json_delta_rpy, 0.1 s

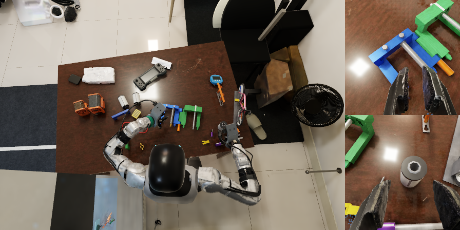R 243 -279 75, 79 18 -59, 22 -98 0, 56. L 314 44 99, 46 -62 -63, -80 -60 0, 20. Camera 1 -12 1078, 31 2 -95, 1 -100 -1

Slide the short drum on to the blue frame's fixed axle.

{"left": {"grip": 0.26}}
